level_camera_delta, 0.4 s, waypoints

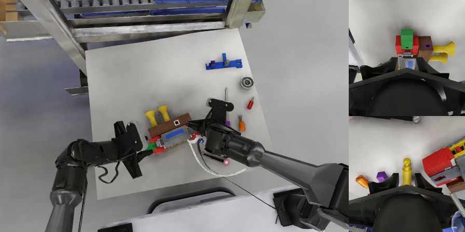R 132 729 173, 10 92 38, -97 0 25, 33. L -81 661 94, 58 78 22, -38 2 92, 31. Camera 750, 1 96 27, 100 -1 0

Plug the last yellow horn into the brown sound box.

R501503500500500500499 L500500500500500500499
